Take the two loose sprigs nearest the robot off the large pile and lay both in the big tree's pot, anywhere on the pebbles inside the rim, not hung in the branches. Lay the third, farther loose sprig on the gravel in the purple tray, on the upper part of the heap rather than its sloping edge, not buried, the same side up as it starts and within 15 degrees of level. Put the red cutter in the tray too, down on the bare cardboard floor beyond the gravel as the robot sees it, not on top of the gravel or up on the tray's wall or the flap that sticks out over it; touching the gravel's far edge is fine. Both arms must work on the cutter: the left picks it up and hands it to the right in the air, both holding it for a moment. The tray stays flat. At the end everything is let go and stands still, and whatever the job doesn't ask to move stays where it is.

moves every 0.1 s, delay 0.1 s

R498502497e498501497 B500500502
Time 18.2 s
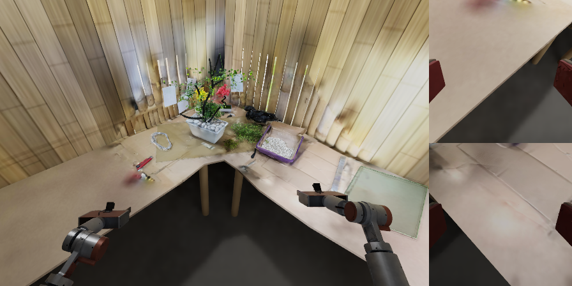C541 R608695391500569573600499500084e611656254 L395706375499568573600500502085e392658237 E500541

R493509486499502500500e491503487 L499498501
R489517473499505499500e484505475 L498498500
R484522461499507499500e478506462 L499498500
R481523450499508499500e473505453 L499498501
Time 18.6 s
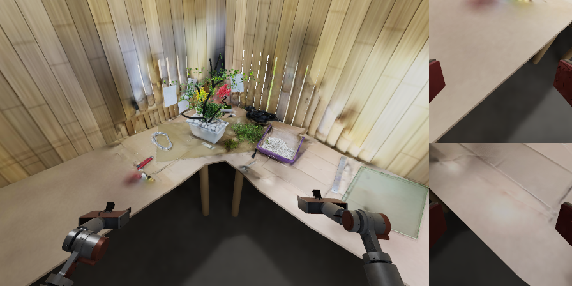C541 R605701381506569572600499493084e606657243 L395706375499568573600500502085e392658237 E500541

R481519443500510499500e469501445
R482514438501511499500e466497440
R485507435501511499500e464491437
R488500435502512499500e464485438
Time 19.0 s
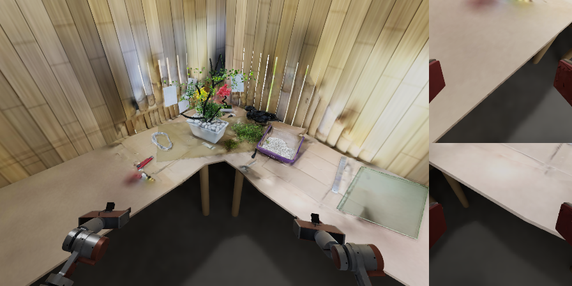C541 R600706359517567572598498478084e595657223 L395706375499568573600500501085e392658237 E500541

R492494438503512499500e465480440
R495489444503511500500e467477447
R498486451503510500500e471476455
R500485460502508499500e476477464
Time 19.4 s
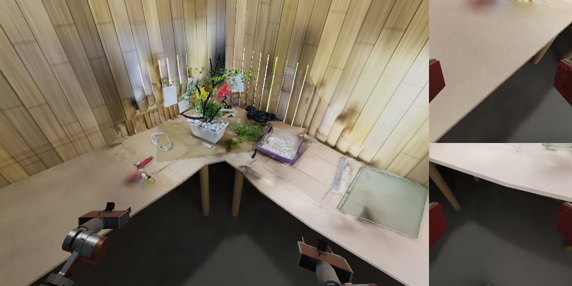C541 R598701334530563571592500461084e582649199 L395706375499568573600500501085e392658237 E500541

R501488470501506499500e482482474
R500493482501504500500e488489485
R499498493e495495495
hold
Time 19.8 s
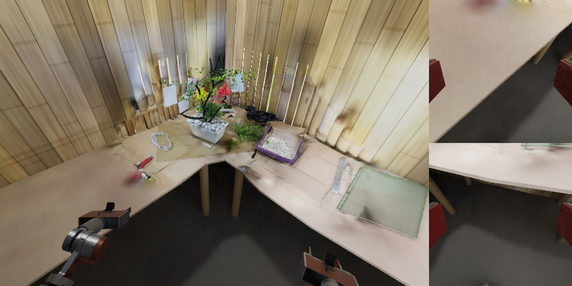C541 R598697323536561570589501454084e576642189 L395706375499568573600500502085e392658237 E500541

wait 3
B505500501
B510500502
B515501502
B519501503
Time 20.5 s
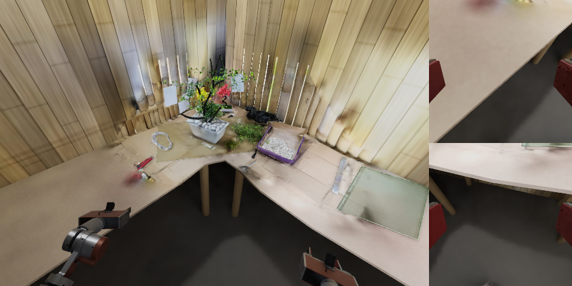C541 R598697324536561570589501454084e575642189 L395706376499568573600500502085e392658238 E500541

B520501503
B520501504
B520501504
B520502504
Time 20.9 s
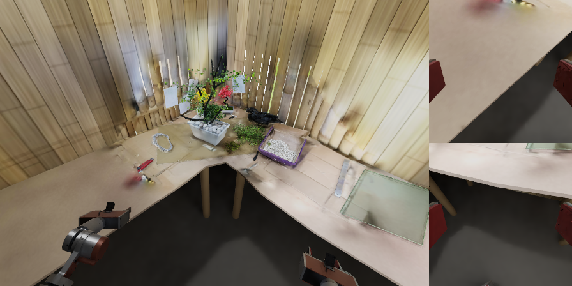C541 R598696322536561570589501454084e577641187 L395705373499568573600500502085e393657235 E500541

B520502504
B520502504
B520502503
B520502503
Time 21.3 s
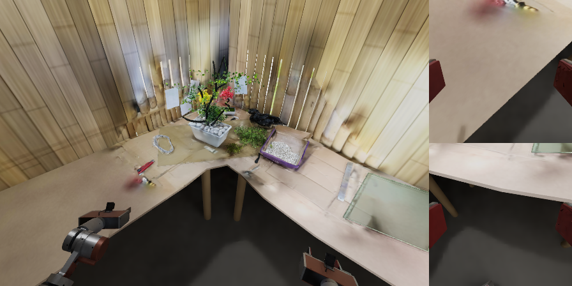C541 R594699320536561570589501454084e572644185 L391709371499568573600500502085e389660234 E500541

B520502504
B520502504
B520501504
B520501504
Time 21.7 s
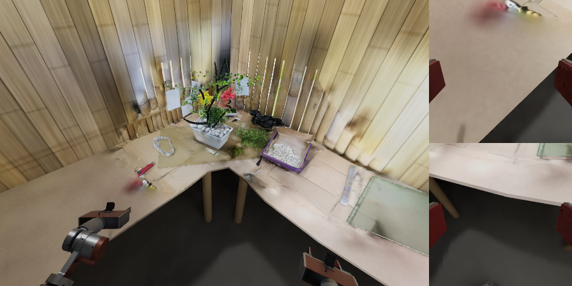C540 R599699325537561570588501453084e576644190 L397708378500568573600500501085e393659240 E500541

B520501504
B520502503
B520502504
B520502504
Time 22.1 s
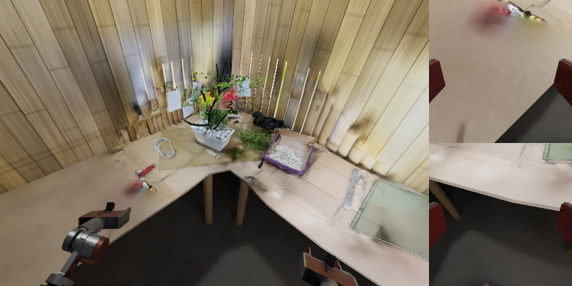C542 R597696319536561570589501454084e575641184 L395705372499568573600500501085e391657234 E500541

B520502504
B520502504
B520502504
B520502503
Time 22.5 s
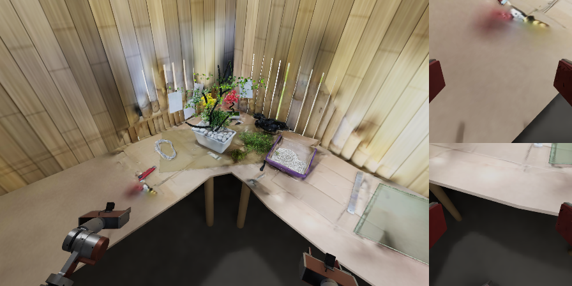C540 R598697324536561570589501454084e576642189 L395706375499568573600500502085e393658237 E500541

B520501503
B520501503
B520501504
B520502504
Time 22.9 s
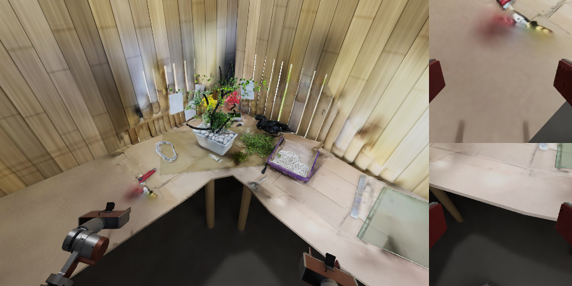C541 R595697323537561570588501453084e572642188 L393706376499568573600500501085e389658238 E500541

B520502504
B520502504
B520502504
B520502504
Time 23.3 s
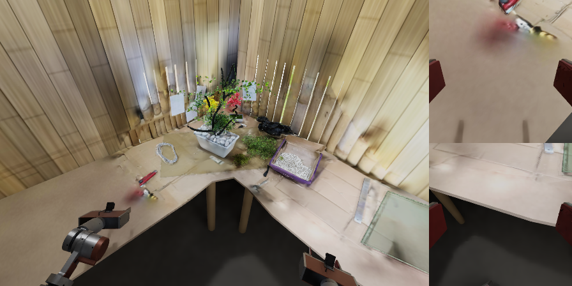C541 R594695328536561571589501454084e572640193 L391704378498568573600500502085e388656241 E500541

B520502504
B520502503
B519501504
B519501504
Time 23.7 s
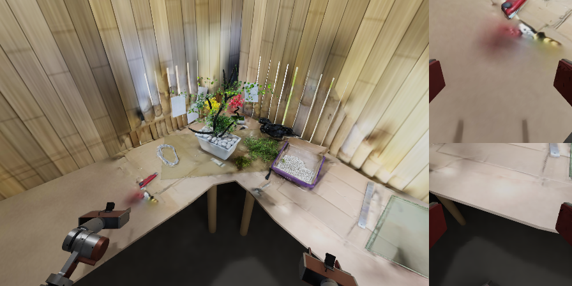C541 R596696325536561570589501454084e574641190 L393705377499568573600500501085e390657239 E500541

B520501504
B520502504
B520502504
B520502503
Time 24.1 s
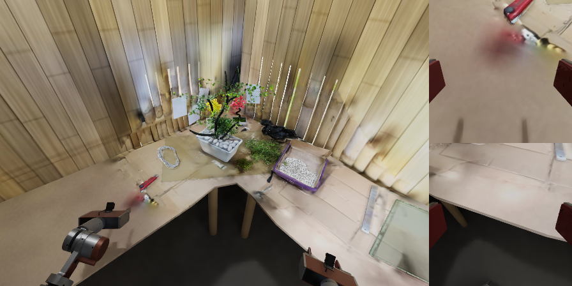C541 R597696323535561571589501455084e576642188 L394706373498568573600500503085e392657235 E500541

B520502504
B520502504
B520502504
B520502503
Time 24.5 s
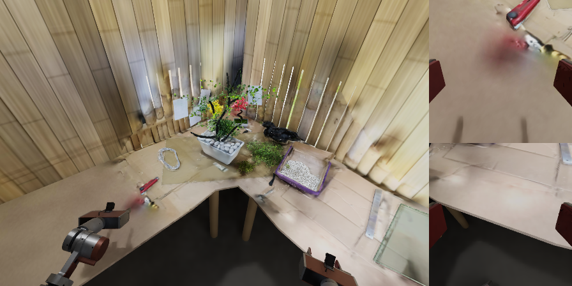C541 R594697324536561570589501454084e572642189 L391706375499568573600500502085e389658237 E500541

B520501504
B520501504
B520501504
B520502504
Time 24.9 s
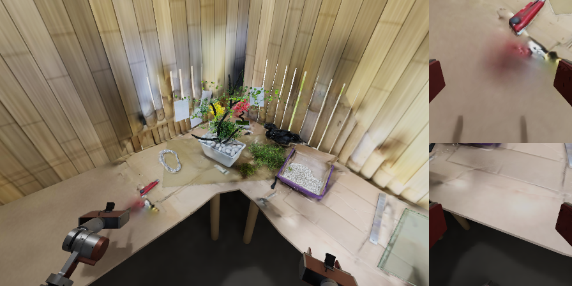C541 R601700324536561570589501454084e579645189 L399709375499568573600500502085e395661237 E500541

B520502504
B520502503
B520502504
B520502504
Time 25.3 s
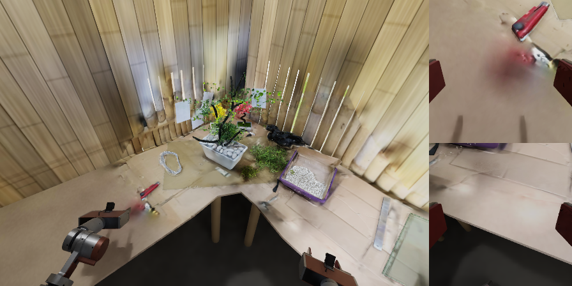C541 R599698322535561571590501455084e579643186 L396708370498568573600500503085e395659232 E500541

B520502504
B520501503
B520501504
B520501504
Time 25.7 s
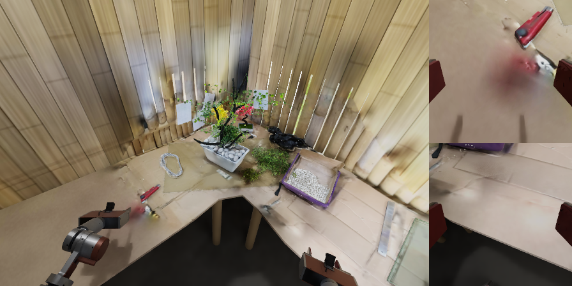C540 R596696323537561570588501453084e572641188 L394705376500568573600500501085e389657239 E500541

B520502504
B520502504
B520502504
B520502503
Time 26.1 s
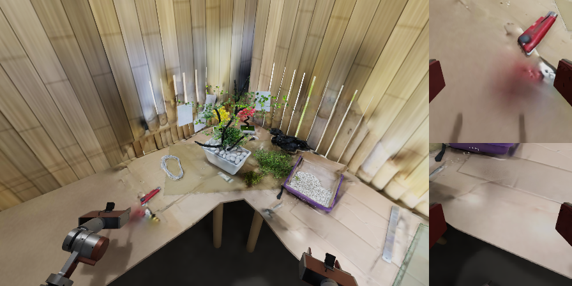C541 R598697323537561570589501453084e575642187 L396707375499568573600500501085e392658237 E500541

B520501503
B520501503
B520501504
B520502504
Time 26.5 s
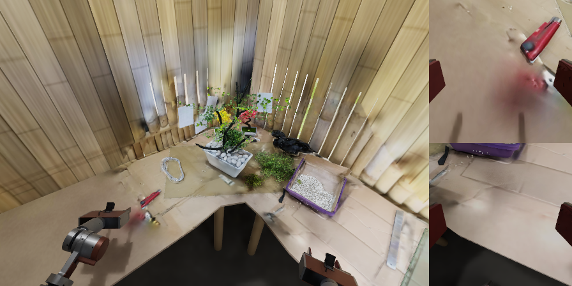C541 R597700327535561571589501455084e577645192 L394709377498568573600500503085e393661239 E500541

B520502504
B520502504
B520502504
B520502504
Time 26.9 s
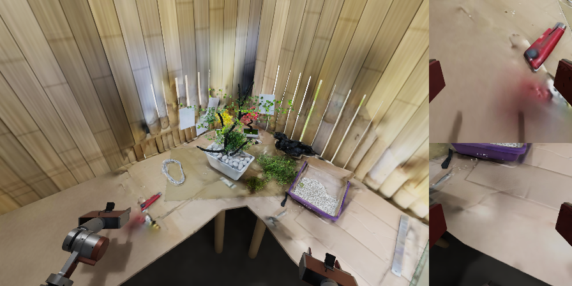C540 R600697326535561571589501455084e580642190 L396707374498568573600500503085e396658236 E500541

B520502504
B520501504
B520501504
B520501504
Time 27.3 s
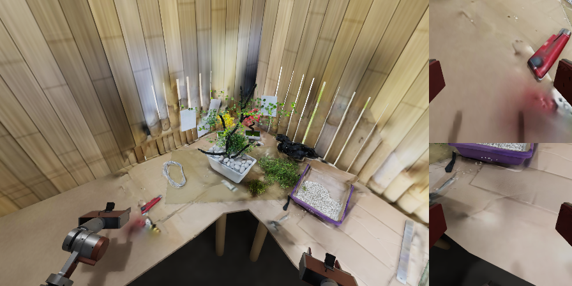C540 R597697327536561570589501454084e576642192 L395706378499568573600500502085e392658240 E500541

B520502504
B520502503
B520502503
B520502503
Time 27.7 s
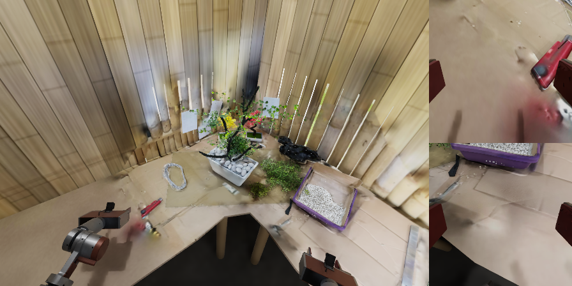C541 R598696320536561570589501454084e576641184 L395705371499568573600500502085e392657233 E500541

B520501504
B520501504
B520501504
B520502504
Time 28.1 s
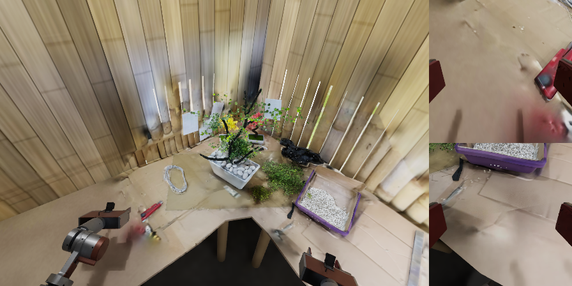C540 R597695325536561570589501454084e575640189 L394704375499568573600500502085e392656237 E500541

B520502504
B520502504
B520502504
B520502504
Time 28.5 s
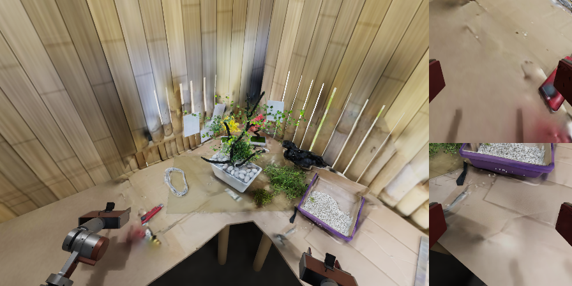C541 R596698325536561570589501454084e575643190 L393707376499568573600500502085e391659238 E500541

B520501504
B520501504
B520501503
B520502503
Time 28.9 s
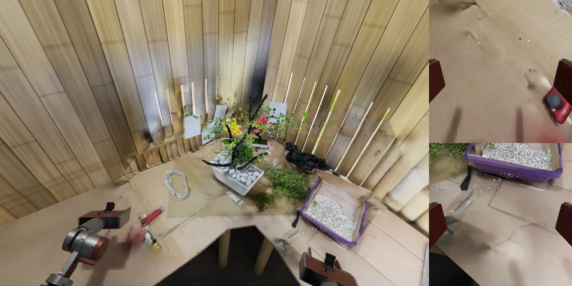C541 R595698320537561570588501453084e572643185 L393707373499568573600500501085e389659235 E500541

B520502504
B520502504
B520502504
B520501504
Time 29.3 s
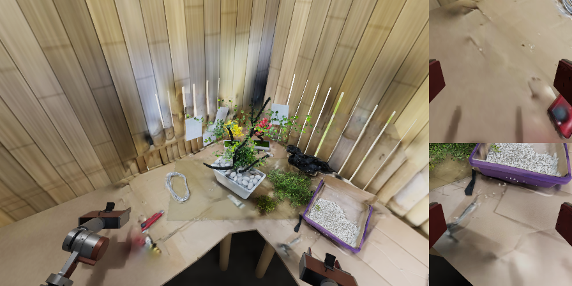C541 R597696326536561571589501454084e576642191 L394706376498568573600500502085e392657238 E500541

B520501504
B520501504
B520502504
B520502504
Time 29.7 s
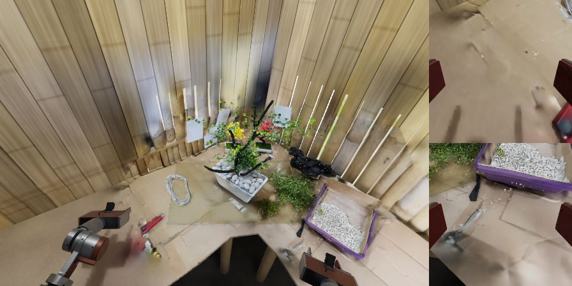C540 R599696328535561571589501455084e579641193 L395705377498568573600500503085e394657239 E500541

B520502503
B520502503
B520501504
B520501504
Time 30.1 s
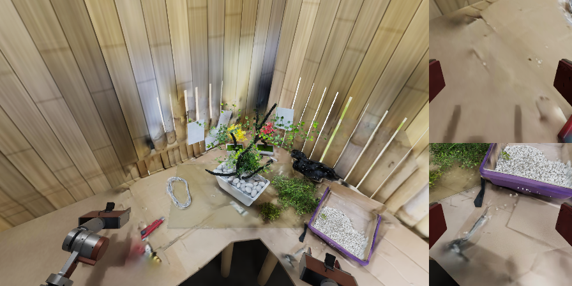C541 R601696326535561571589501455084e581641191 L398706375498568573600500503085e397657237 E500541

B520501504
B520502504
B520502504
B520502504
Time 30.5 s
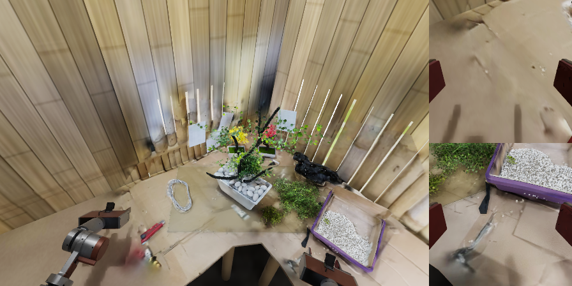C541 R597696324536561571589501455084e576641188 L394705373498568573600500503085e392657236 E500541

B521502504
B521501503
B520501503
B520501503
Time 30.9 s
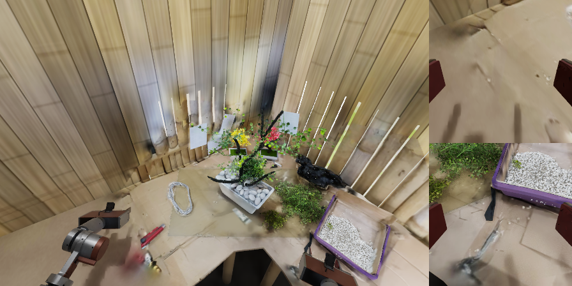C541 R596699323536561571589501454084e574644188 L393709373499568573600500502085e391660235 E500541

B520502504
B520502504
B520502504
B520501504
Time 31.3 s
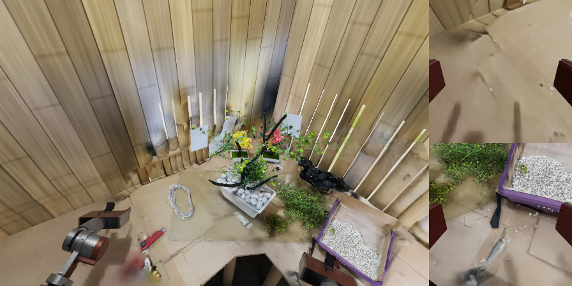C540 R598696324536561571589501455084e577641189 L395705374498568573600500502085e393657236 E500541

B520501504
B520501504
B520502504
B520502504
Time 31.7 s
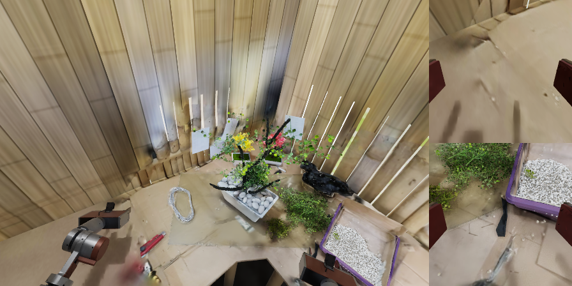C541 R596697324536561571589501455084e575642189 L393707374498568573600500502085e391658236 E500541

B520502504
B520501503
B520501504
B520501503
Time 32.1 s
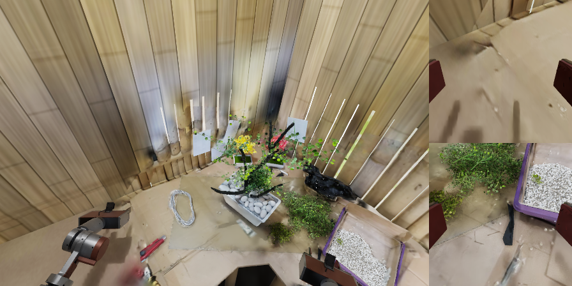C540 R598695325537561570588501453084e576640190 L396704378499568573600500501085e392656240 E500541

B520502504
B520502504
B520502504
B520502504
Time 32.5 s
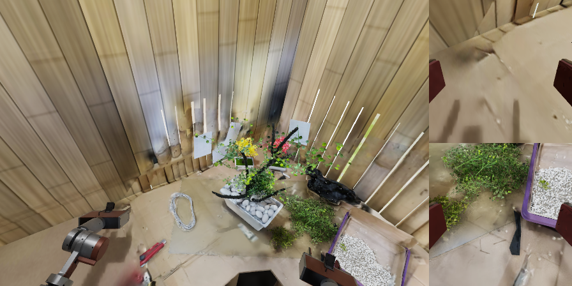C541 R597697325536561570589501454084e574642190 L394706378499568573600500501085e391658240 E500541

B520501504
B520501504
B520501504
B520501503
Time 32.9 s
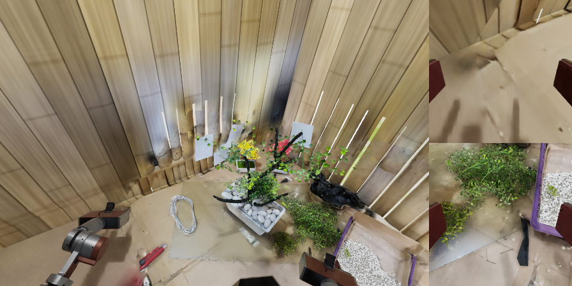C541 R597699326536561570589501454084e574644191 L394708378499568573600500501085e391660241 E500541

B520502504
B515501503
B511501502
B506501501
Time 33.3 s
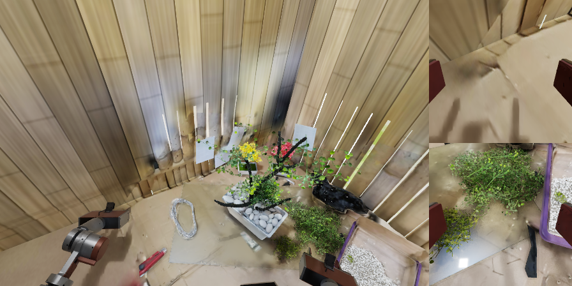C541 R597695324536561570589501454084e574640189 L394705376499568573600500501085e391656238 E500541

hold
hold
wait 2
R504503502499501500500e499503505
R513509508497505501500e499509518
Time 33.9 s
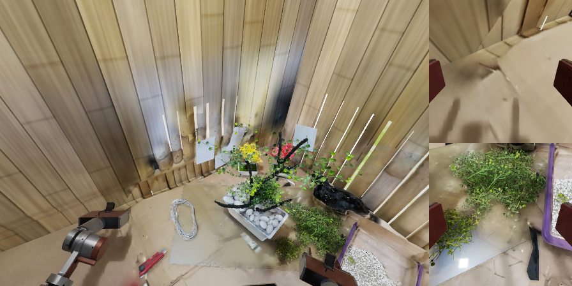C541 R597699324537562570588500453084e574645192 L394707376499568573600500502085e391659238 E500541

R523515516494510503500e499517535
R528519523492513505500e499522551
R528519527490515507500e499522562
R523516529489516510500e498519571
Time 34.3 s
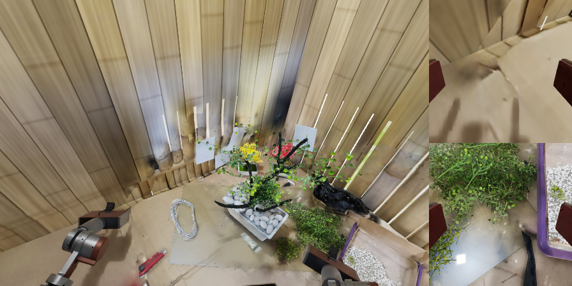C541 R607706331543571556580499440084e574650206 L394707376499568573600500502085e391659238 E500541

R514510531489515513500e499513575
R504504532490514515500e499507574
R496498530491512516500e499501569
R490493527492508514500e499497560
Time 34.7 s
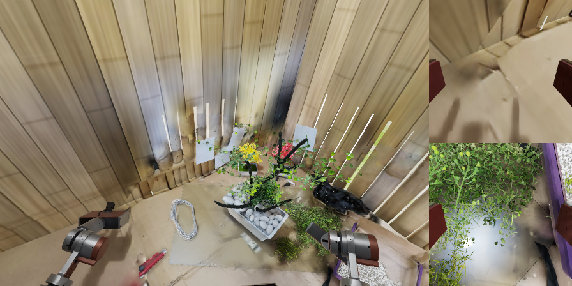C541 R612711343537587533564502424084e573655236 L394707376499568573600500502085e391659238 E500541

R488491521494505511500e500495545
R492493513497503507500e500496526
R497496506e500498510
R499499502
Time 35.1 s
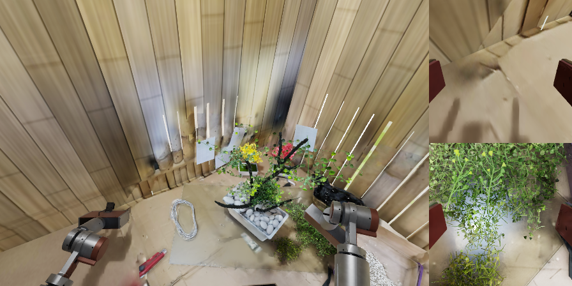C541 R608708350527593524558504419084e573654253 L394707376499568573600500502085e391659238 E500541

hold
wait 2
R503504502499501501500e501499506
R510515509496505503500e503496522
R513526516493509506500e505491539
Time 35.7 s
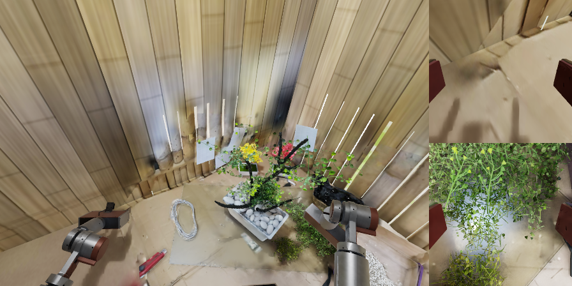C541 R609710350525594521556504418084e573653256 L394707376499568573600500502085e391659238 E500541

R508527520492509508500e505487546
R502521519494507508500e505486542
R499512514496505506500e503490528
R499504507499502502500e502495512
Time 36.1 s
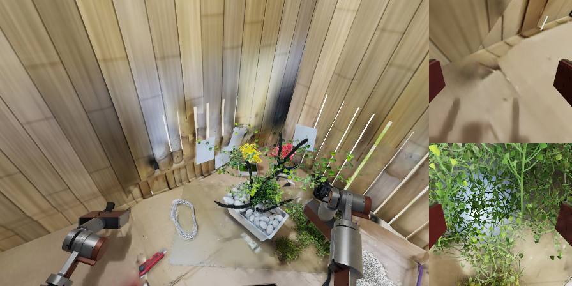C541 R611721358516598508546500411084e575649272 L394707376499568573600500502085e391659238 E500541

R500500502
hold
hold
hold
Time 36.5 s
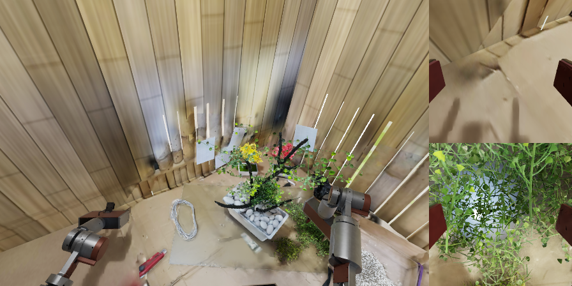C541 R611721359516598509545501411084e575648273 L394707376499568573600500502085e391659238 E500541

R504500498500500497500e502502496
R514500495503501489500e505509482
R520498492507500482500e508516465
R515496490509498481500e509517457
R505496490509496484500e509514459
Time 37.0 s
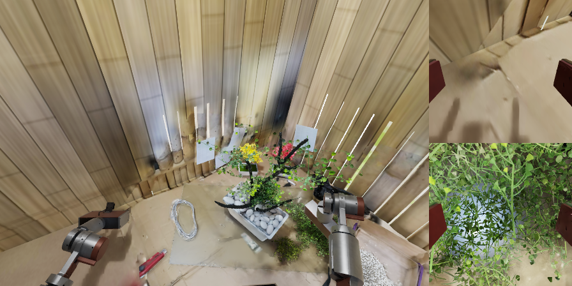C541 R617720357534593516544499410084e577652265 L394707376499568573600500502085e391659238 E500541

R499498493506496490500e506509471
R499500497502499497500e503503489
hold
hold
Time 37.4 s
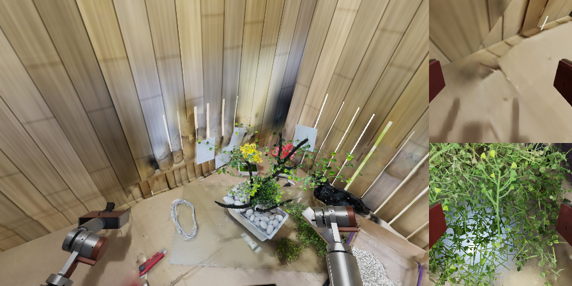C541 R617719354544587524547500412084e580655255 L394707376499568573600500502085e391659238 E500541

hold
hold
R501499501501499499460
R501499502501499499460
R500502502500500500469
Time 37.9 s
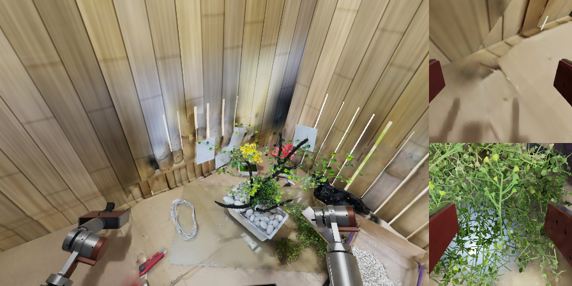C541 R617719355544586525548501412057e580655255 L394707376499568573600500502085e391659238 E500541

R500505501500500500485
R501507500500500500494
R500509500e509502499
R500507501e510502499
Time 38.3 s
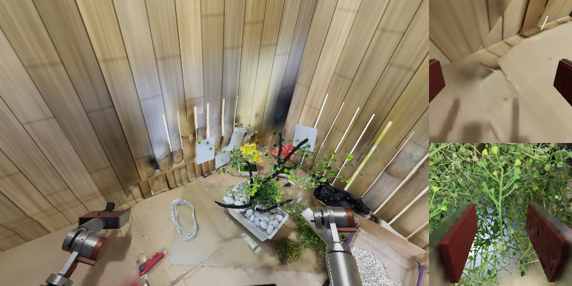C541 R617722355544587524548500412036e580655255 L394707376499568573600500502085e391659238 E500541

R501505501
R501502500500500499464
R501500500500500500465
R500500500500499500484
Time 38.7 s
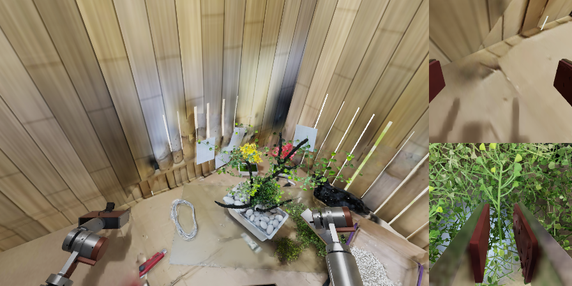C541 R617723355544586524547500412016e583656255 L394707376499568573600500502085e391659238 E500541

R500500500501499500485
R500500500500500500485
hold
R500489500
